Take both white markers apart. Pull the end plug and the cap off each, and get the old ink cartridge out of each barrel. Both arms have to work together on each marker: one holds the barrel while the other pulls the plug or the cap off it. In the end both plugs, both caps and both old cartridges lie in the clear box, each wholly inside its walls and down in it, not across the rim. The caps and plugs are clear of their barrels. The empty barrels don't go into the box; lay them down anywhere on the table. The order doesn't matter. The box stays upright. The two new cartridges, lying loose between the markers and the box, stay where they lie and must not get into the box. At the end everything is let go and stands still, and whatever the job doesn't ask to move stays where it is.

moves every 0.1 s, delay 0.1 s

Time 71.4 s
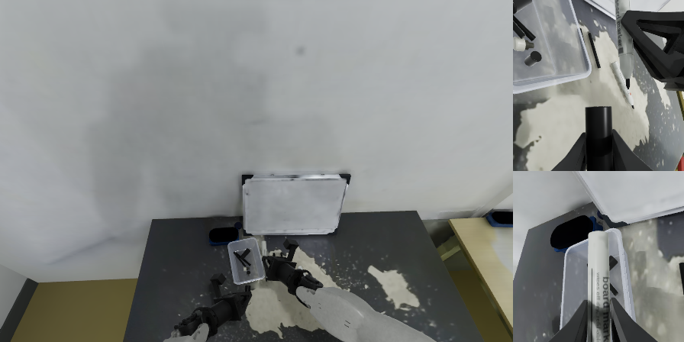C549 R511721342447555565580558516018e608644237 L496724313566550556567427486019e435648189 E500549

R531507508501494487490 L500503519499507513500
R524504507501495490490 L502502516499506510500
R526505508501495489490e510494504 L498500521500506511500
R533509507500494486490e512492505 L496504520500507515500
R526508504500496489490 L499503515500506511500
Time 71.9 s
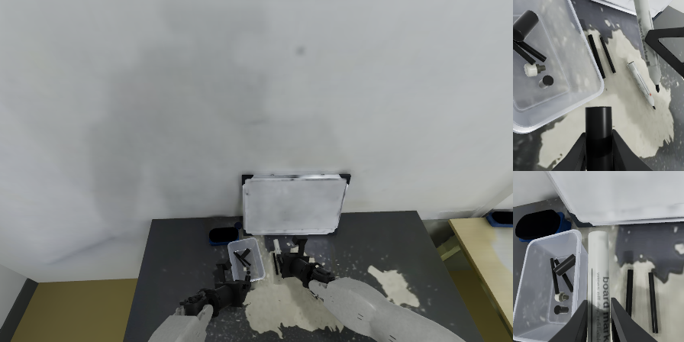C549 R523725345453564561587542524018e615640240 L495726321561563549578441479019e433650198 E500549

R531506509501496489490 L499500519500505510500
R534508509500494486490 L498505519498507514500
R527506508500495489490 L499505515499506512500
R530506510501496489490 L498500521500505511500
R533508508501495487490 L496503521500507514500
